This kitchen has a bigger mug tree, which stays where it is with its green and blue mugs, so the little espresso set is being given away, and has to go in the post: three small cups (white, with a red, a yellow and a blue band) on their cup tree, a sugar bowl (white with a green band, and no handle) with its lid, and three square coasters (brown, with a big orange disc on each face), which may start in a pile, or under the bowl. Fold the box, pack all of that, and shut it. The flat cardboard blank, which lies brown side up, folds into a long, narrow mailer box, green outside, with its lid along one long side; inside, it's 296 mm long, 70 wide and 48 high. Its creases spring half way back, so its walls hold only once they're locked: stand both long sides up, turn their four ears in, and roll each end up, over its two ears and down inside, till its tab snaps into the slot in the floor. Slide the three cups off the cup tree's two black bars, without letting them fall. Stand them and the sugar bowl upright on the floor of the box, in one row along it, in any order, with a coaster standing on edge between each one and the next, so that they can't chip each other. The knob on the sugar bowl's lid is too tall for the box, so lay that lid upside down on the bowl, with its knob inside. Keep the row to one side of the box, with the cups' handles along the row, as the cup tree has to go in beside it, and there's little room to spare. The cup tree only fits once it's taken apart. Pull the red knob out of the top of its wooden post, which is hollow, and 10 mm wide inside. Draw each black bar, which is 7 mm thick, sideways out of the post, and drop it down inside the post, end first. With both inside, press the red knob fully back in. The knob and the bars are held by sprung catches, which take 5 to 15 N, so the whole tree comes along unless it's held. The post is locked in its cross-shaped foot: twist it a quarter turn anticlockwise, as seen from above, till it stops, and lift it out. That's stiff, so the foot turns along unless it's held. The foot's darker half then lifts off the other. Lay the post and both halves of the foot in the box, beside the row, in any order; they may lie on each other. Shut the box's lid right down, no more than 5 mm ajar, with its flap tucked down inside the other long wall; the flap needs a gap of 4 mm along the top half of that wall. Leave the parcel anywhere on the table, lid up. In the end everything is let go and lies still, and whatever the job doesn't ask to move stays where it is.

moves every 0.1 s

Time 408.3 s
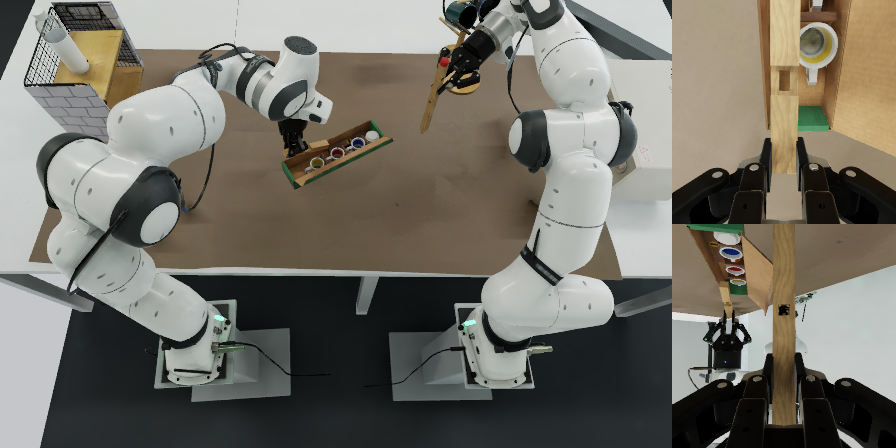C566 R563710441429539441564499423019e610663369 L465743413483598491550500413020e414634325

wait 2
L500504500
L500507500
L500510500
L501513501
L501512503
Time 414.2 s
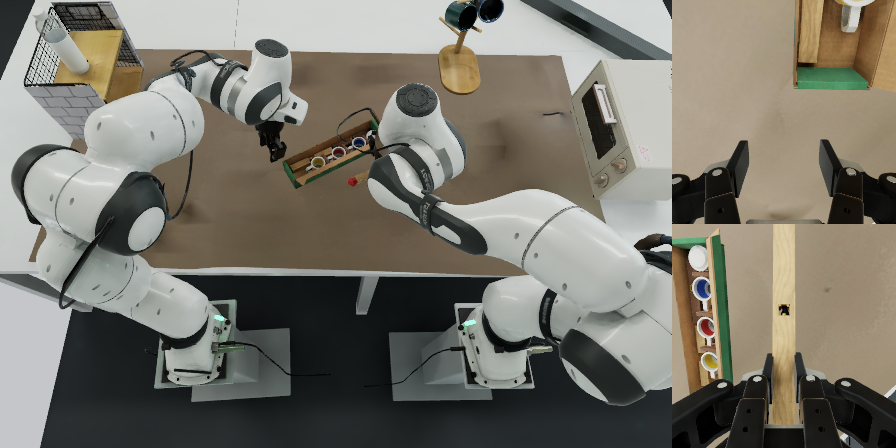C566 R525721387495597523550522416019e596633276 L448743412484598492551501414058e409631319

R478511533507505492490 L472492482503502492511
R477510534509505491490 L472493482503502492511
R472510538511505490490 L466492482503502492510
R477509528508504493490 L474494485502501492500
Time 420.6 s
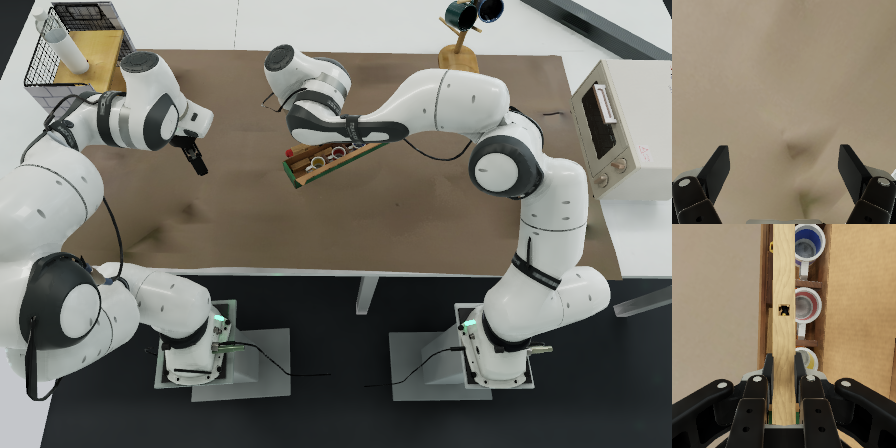C566 R486742422519598511553499415019e577658357 L407732397500600500550500413084e391633282

R501508513501503499490
R500506513501503500490
R500506512501503500490
R501507512501503499490
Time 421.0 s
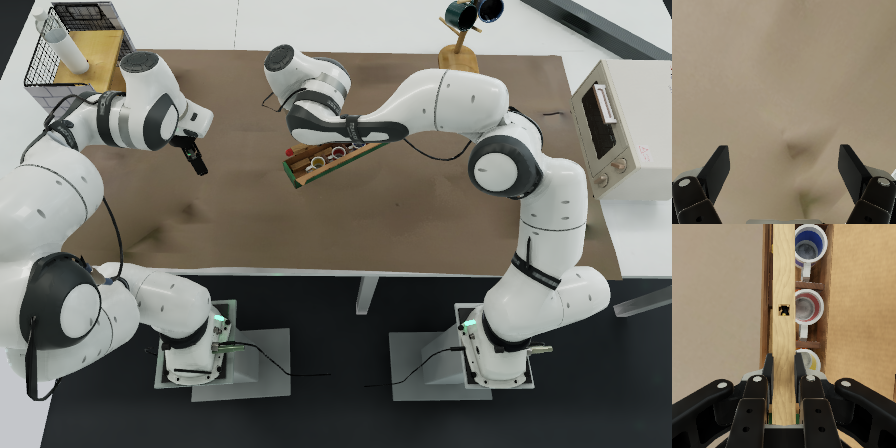C566 R486742423519597512553500415019e577659358 L407732397500600500550500413084e391633282

R501511510
R500514507
R500515503
R499514501
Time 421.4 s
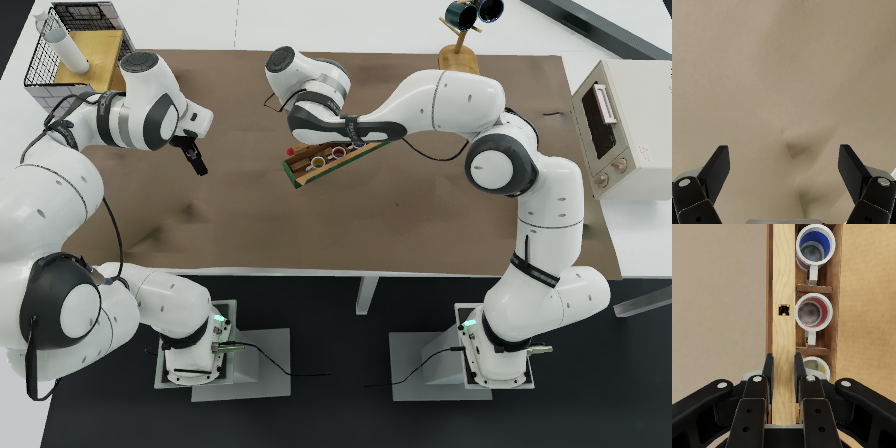C566 R486746425520597512551500414019e576661360 L407732397500600499550500413084e391633282

R499512500
R499510501
R500509501
R501509502
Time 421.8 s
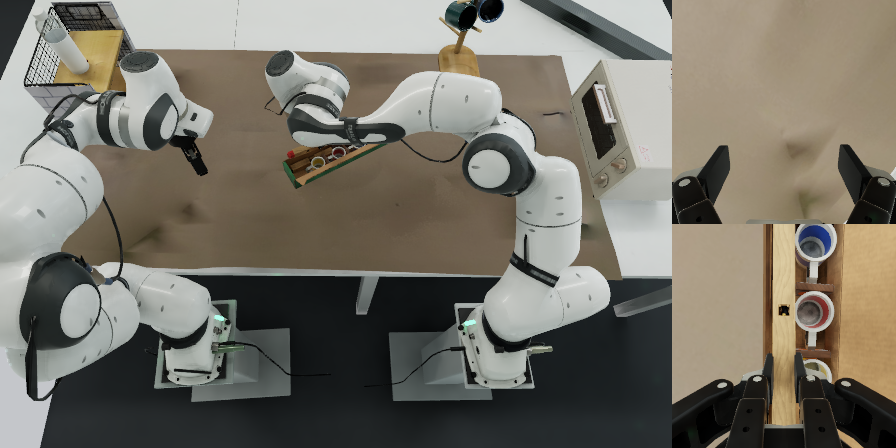C566 R486749425521597511551499414019e576662360 L407732397500600499550500413084e391633282

R502510502
R503510502
R503510501500501501490
R504509500
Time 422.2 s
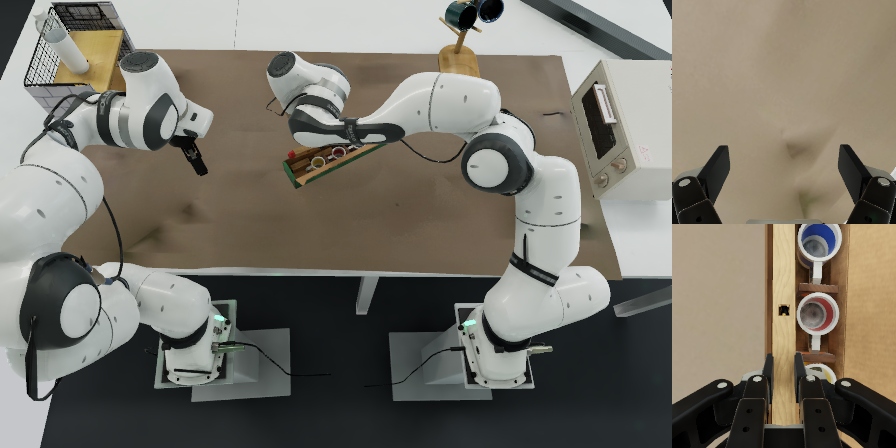C566 R487751426520597511551499414019e576663361 L407732397500600499550500413084e391633282

R504509500
R505508499
R504507498
R504505498
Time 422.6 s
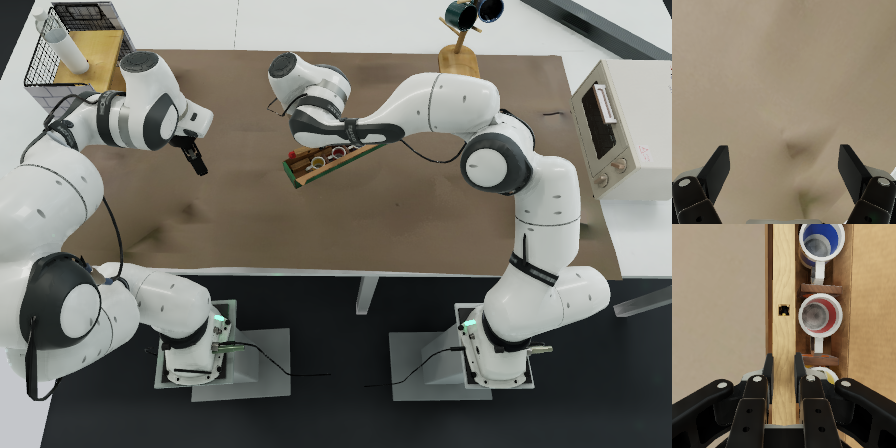C566 R487752427520597510550499414019e576664361 L407732397500600499550500413084e391633282

R504504497
R504504498
R504503498
R504503498
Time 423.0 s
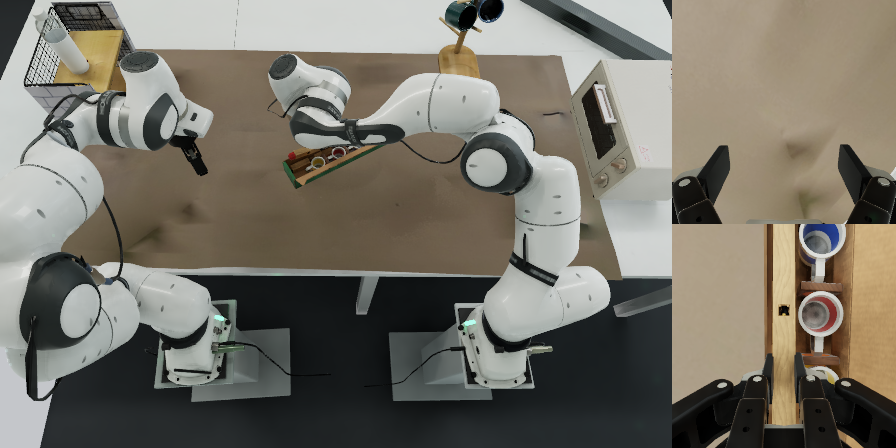C566 R487753426520597510550499414019e576664362 L407732397500600499550500413084e391633282

R505501499501500500514
R504499499501500500512
R503496499501500500512
R503495499501500499506
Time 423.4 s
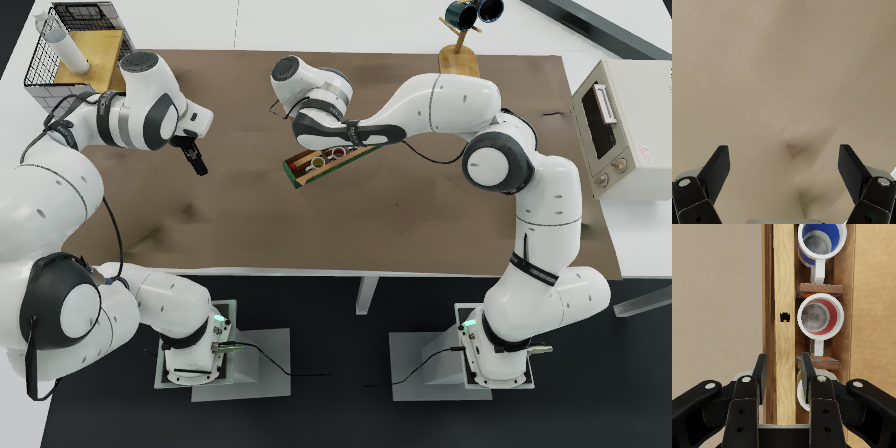C566 R488754426519598511550499413031e577663362 L407732397500600499550500413084e391633282

R502496498
R501497498
hold
hold
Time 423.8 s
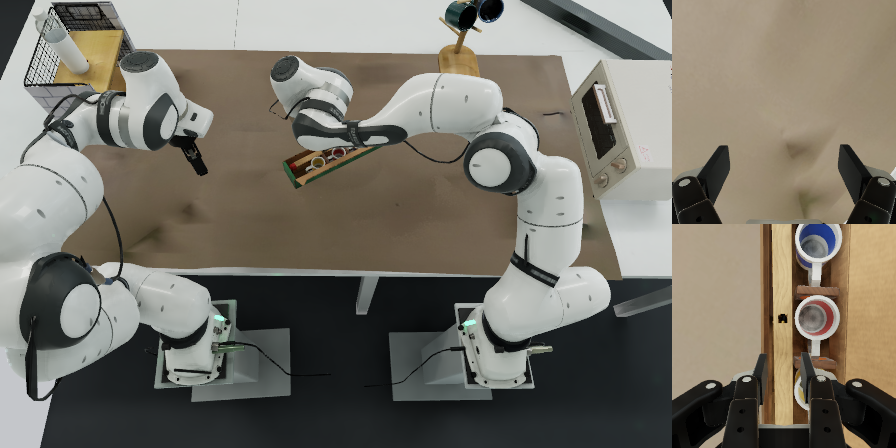C566 R488753426520597512550500414031e577662361 L407732397500600499550500414084e391633282

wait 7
R499491500
R499482500
R501474498498500503500 L515500502502500499500
R503468495497500505500 L530500505504500498500
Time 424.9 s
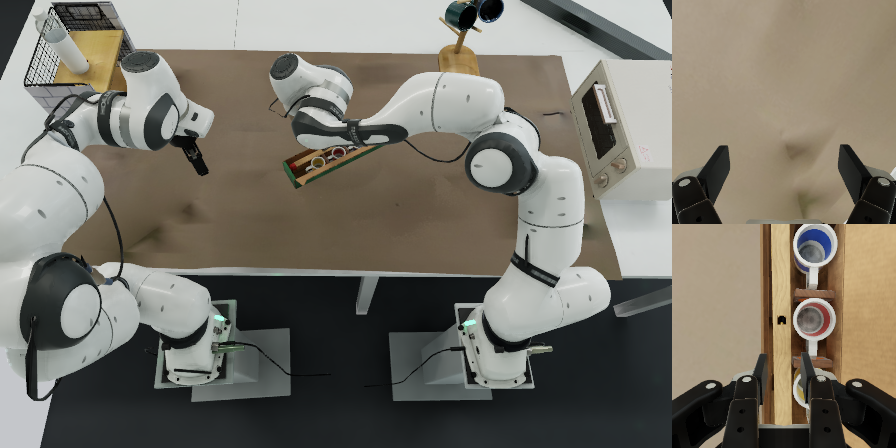C566 R488751426520597512550500413031e577662360 L407732397500600499550499414084e392633282

R505468492496500506500 L540500508506501498500
R512466485493499509488 L547501510508501497500
R518466478491498512488 L549503511508501496500
R521467476490497514488 L546505510508501496500
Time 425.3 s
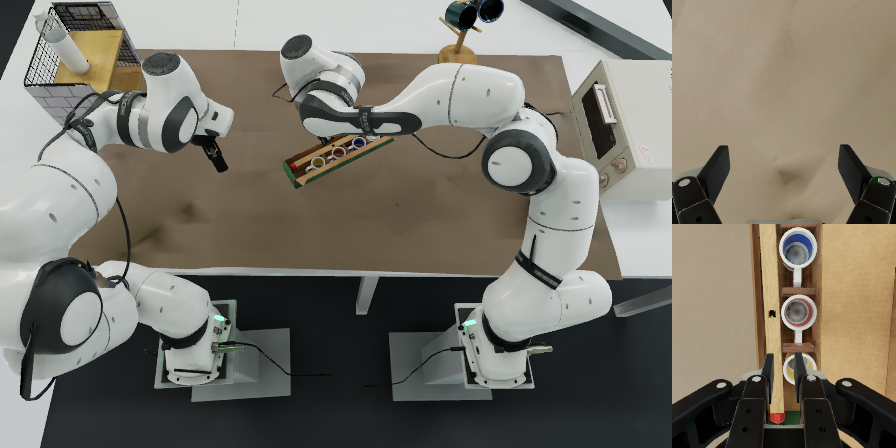C566 R490740423511599505548499412019e584655358 L422730399502600505550503413084e392633282

R526471474491497516491 L546507510508501496500
R528476472491497517492 L547507509508501495500
R528481471492498516492 L545507509507501495500
R531489469493498516492 L546507508507501495500
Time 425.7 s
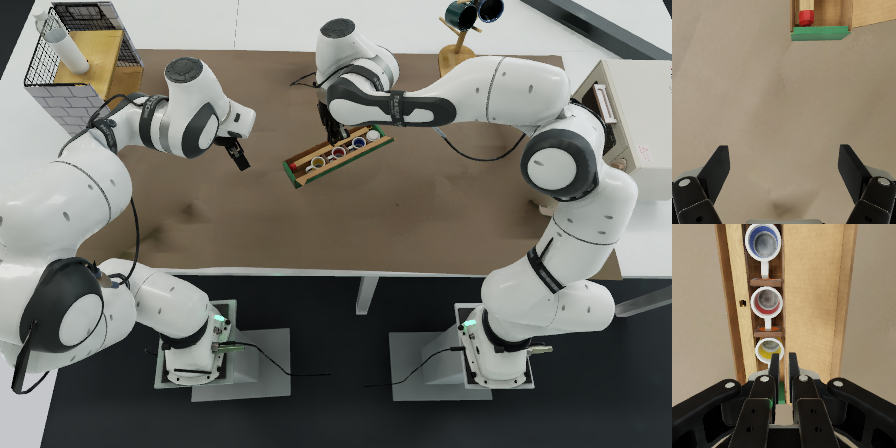C566 R496732415494600494548497412010e597645350 L435730402506599512550507413084e393632285

R532495468493498516492 L546506509508501496500
R532499469495499515493 L545506509508501496500
R534503471495499514500 L547505509508501496500
R533504475497500513500 L548504510508501495500
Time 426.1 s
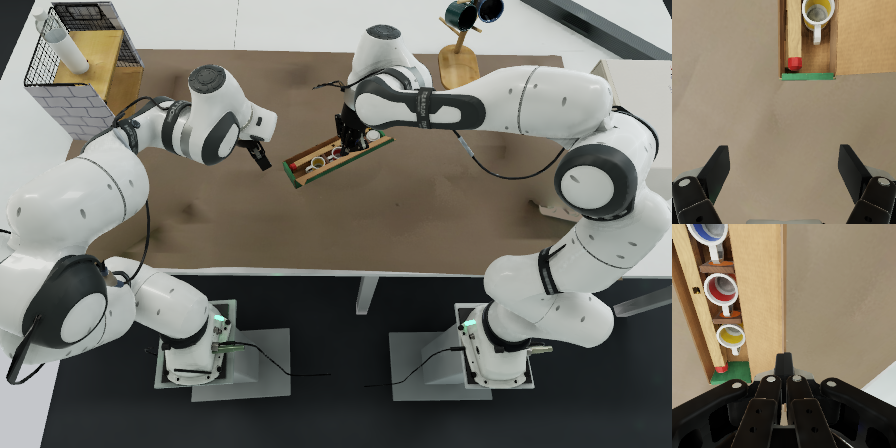C566 R505731403478596482550496413003e606637338 L449731404510598518549511414084e395631288

R525505485499500509500 L534503508506501496500
R523506488500501509500e511487468 L532503508505501496500
R516511492500500509490 L520501507504500497500
R510513494499500511497 L514500506503500498500
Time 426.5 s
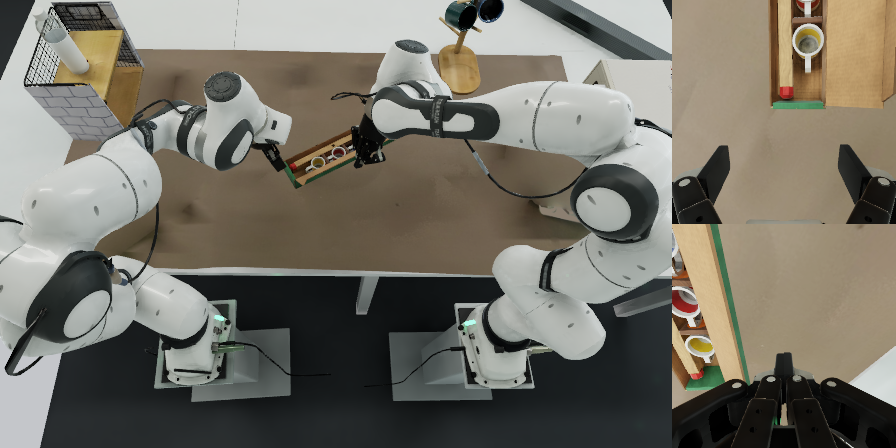C566 R513735397473594480549495413002e609633329 L457732405512597522549513414084e396631290

R502514501500500510497 L508499505
R494512505500499510500 L506499505
R488508508501499509500 L505499504
R486501509501499508500 L504500504
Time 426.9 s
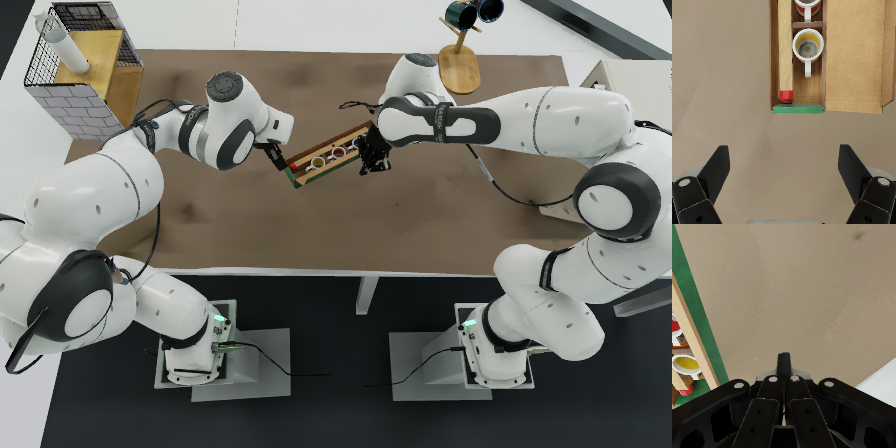C566 R516741396471593479548495413000e610633329 L458732405512597522550514414084e397631291

R485500510502499508500 L504500503
R485499510502499507500 L502501502
R486500511502499507500
R487501511502499507500
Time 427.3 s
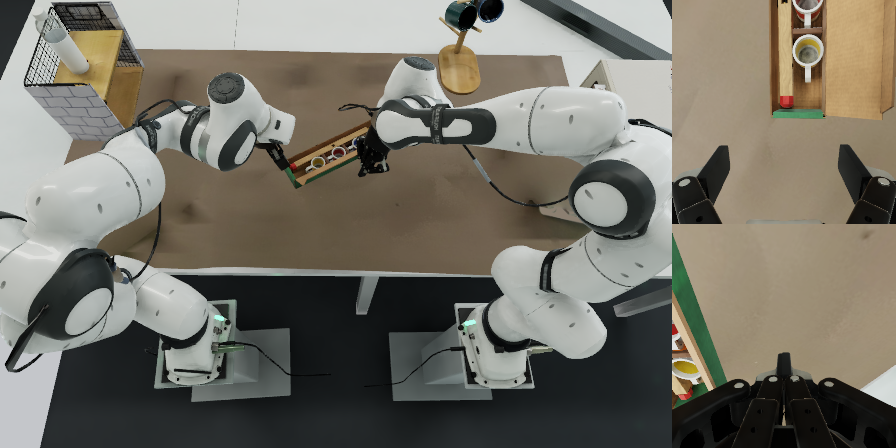C566 R515744396470593479548495413000e609633331 L459732406513596524549514414084e397630292

R487501511502499507500
R487501511501499507500
R487498510501499507500
R487496509501499507500
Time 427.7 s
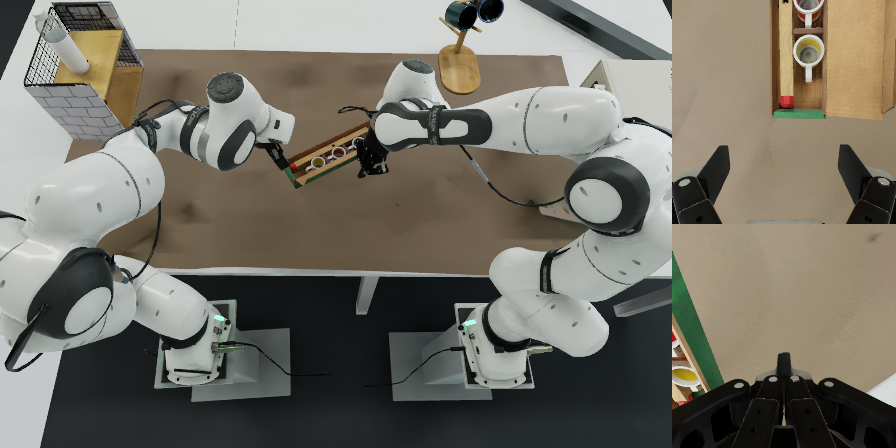C566 R515747397471593479548495413000e608634332 L459732406513596523550514414084e397630292

R487493509501499507500
R487492509501499507500
R487492509502499507500
R487491509502499507500
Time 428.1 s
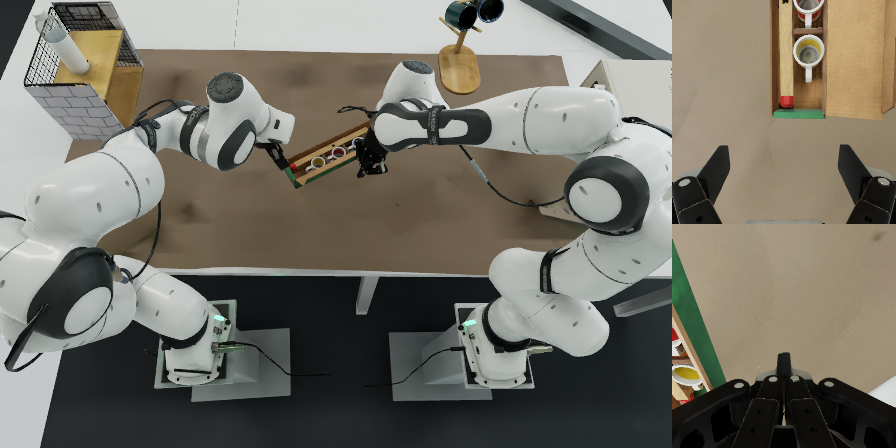C566 R515747397470593479548496413000e608634332 L459732406513596523550514414084e397630292

R489492507501499506500
R493494505500499504500
R495495504
R497496502
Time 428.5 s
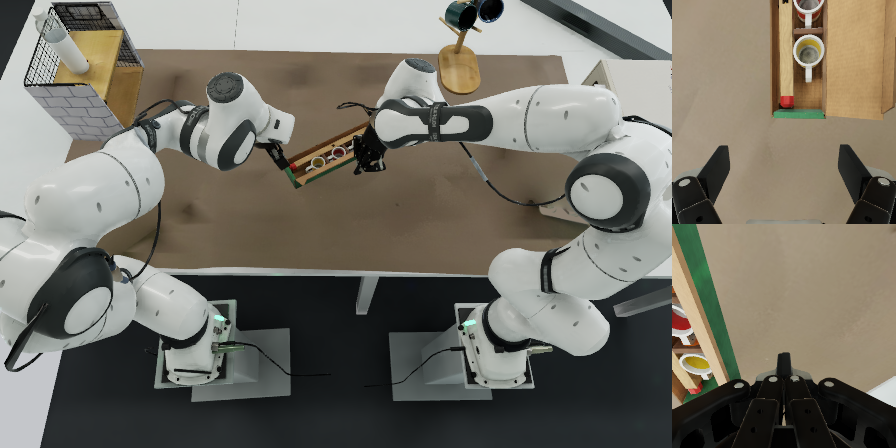C566 R512745399465592480549499413000e609635333 L459732406513596523550514414084e397630292

R498497501
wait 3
R502500499
R502500499
R502500499
R502500499
R502500499
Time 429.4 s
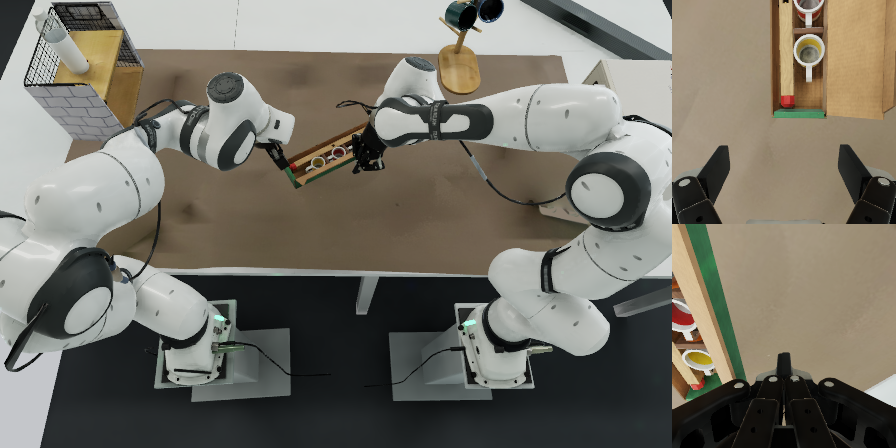C566 R512745399465591480550500413000e609635334 L459732406513596524549514414084e397630292

R502500500
hold
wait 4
R496500510 L500499500500500500493
R491499520 L500499500500500500493
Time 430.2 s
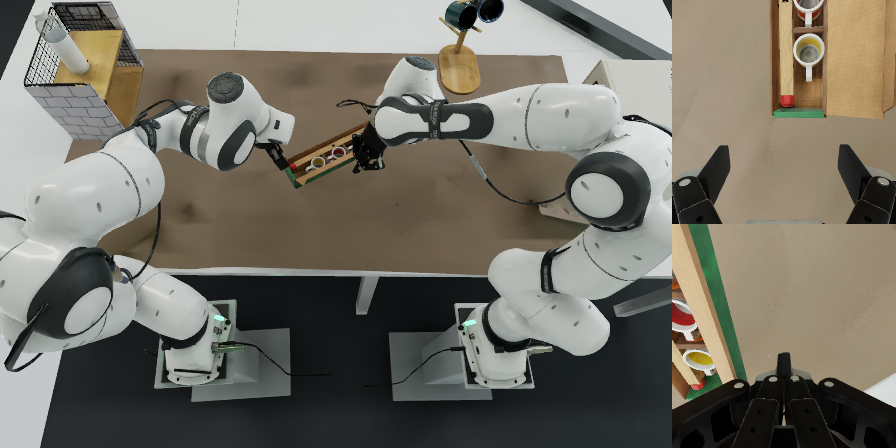C566 R511744400465591480549500413000e609635335 L459732406513596523549514414081e397630292

R485497528 L500499500500500500493
R480497530
R477497530 L509504504500500500510
R476499530 L518508509500500500511
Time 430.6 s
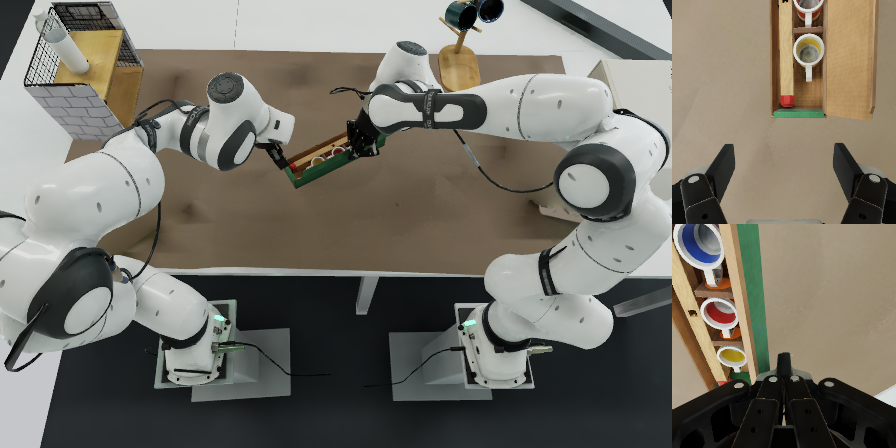C566 R508741409467593482550502413000e607638340 L459732406513596524549514414083e397630292

R477502530497501502500 L526512514500500500510
R477505530496501502500 L533517518
R479511527496501501500 L535519520
R481514523497501501500e495526537 L535518521
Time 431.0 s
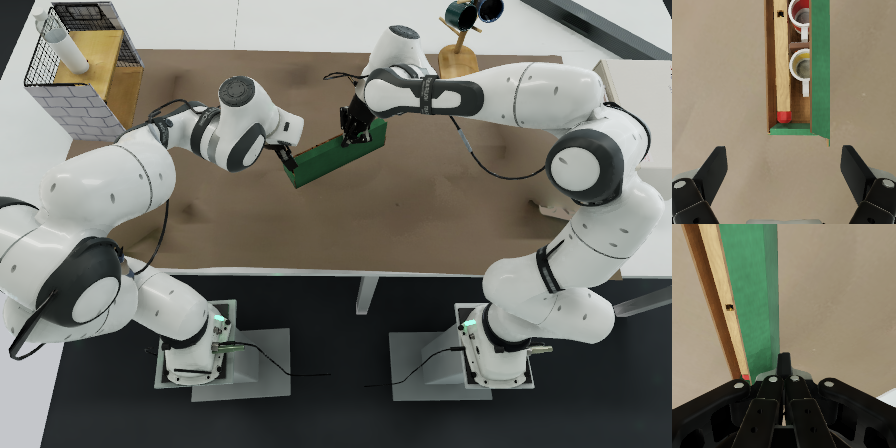C566 R503739417465592482550502413000e606642348 L465735408514596525548515414088e400630297

R483517519497501500500e494524532 L532515520
R487517512 L525511517
R490517509 L521508515
R491518507 L519507513
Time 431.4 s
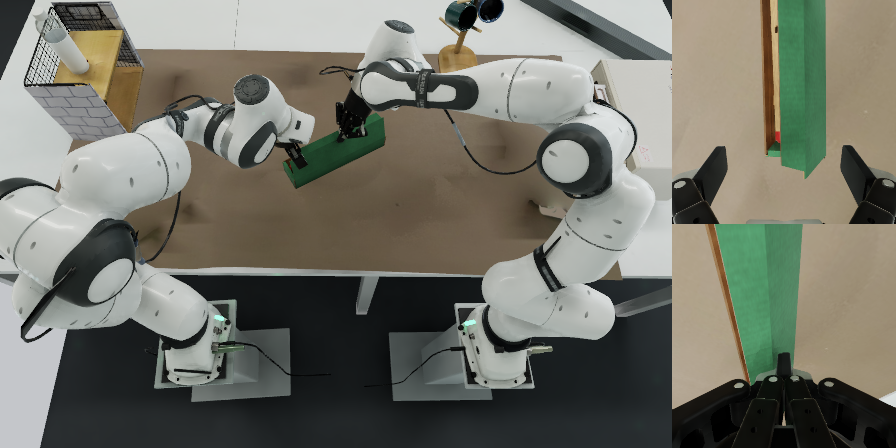C566 R500739421464591481550502414000e605645352 L470738411513596524548515414088e403630303

R492518507 L518507512
R492519507 L519507511
R492519507 L519508511
R492520507 L519508511
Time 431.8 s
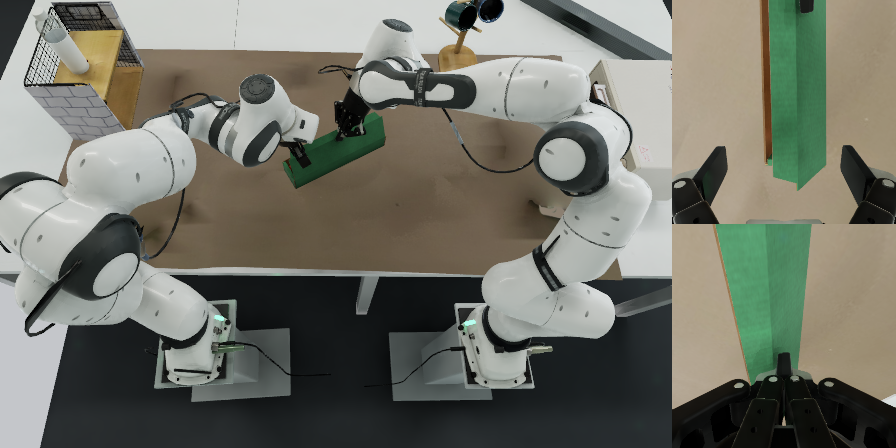C566 R500740422464591481550502414000e604647353 L472739413513596524548515414088e405630305

R492520507 L518508511
R493519506 L516507510
R494518504 L514506509
R495518503 L512505508
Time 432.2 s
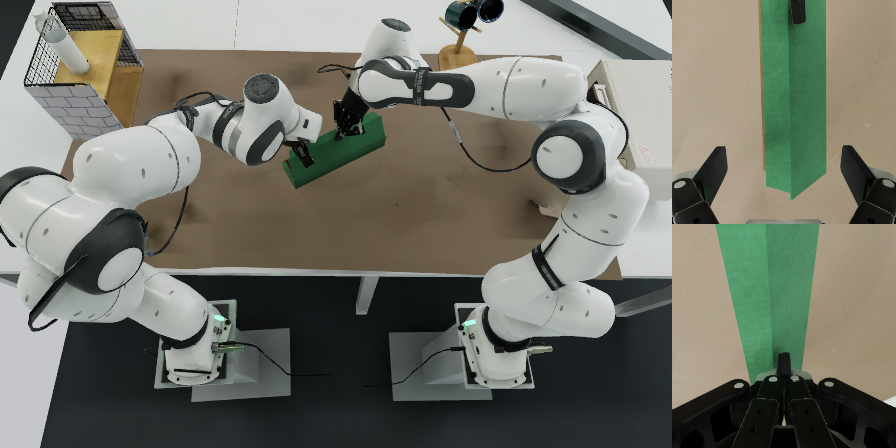C566 R499740423464591481550501414000e604648355 L474740413513596524548515414088e406630307

R495517502 L511504507
R495517502 L509504506
R495516501 L506503505
R496512501 L502502504
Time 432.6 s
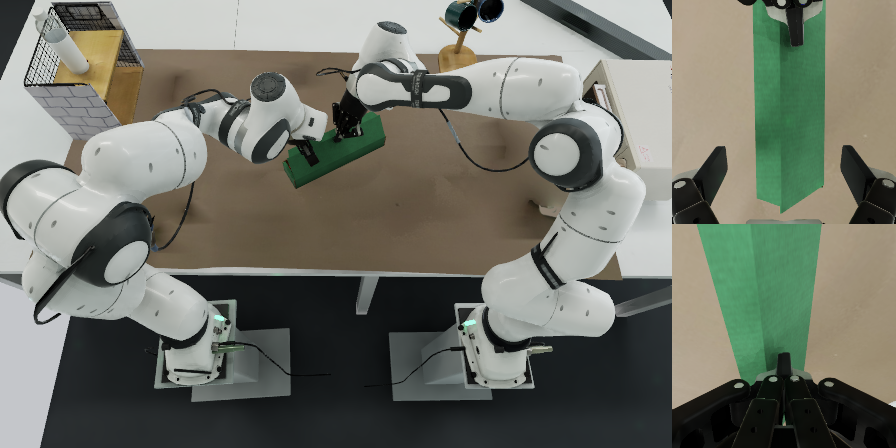C566 R498744424466592480550500413000e604650357 L477741415513596523549514414088e407630310

R497507502 L499500502
R499501502 L497499500
R500498502 L497498499
R500497500 L497498499
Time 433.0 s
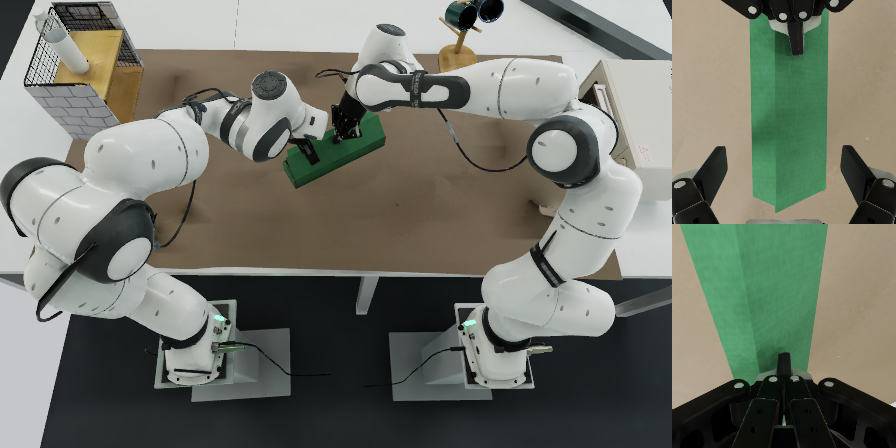C566 R498745424465591479549499413000e604651359 L477741416513596523549514414088e408630311

R501497500 L498498498
R501497500 L498498498
R501498499 L498498498
R501498499 L498498498
R501498499 L498498498
R502498499 L498498498
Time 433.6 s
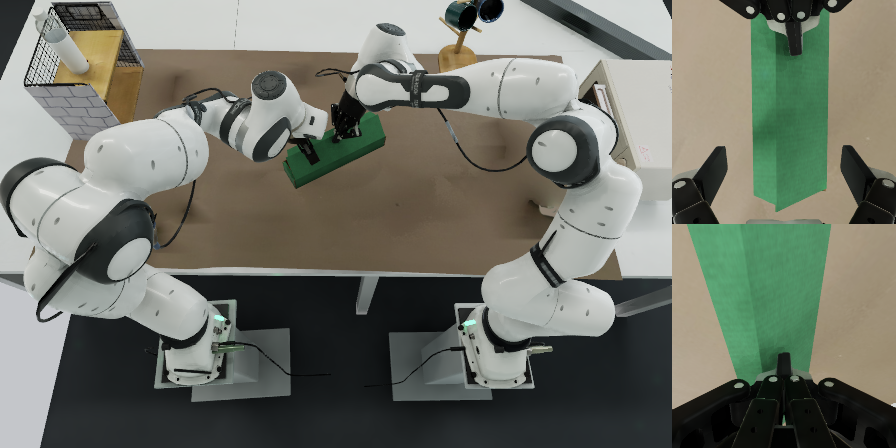C566 R497745424465591479549499413000e604651359 L477741416513596524550514414088e408630311

R502499498 L498499498
R502499498 L498500497
R502500497 L498501497
R502501497 L498502497
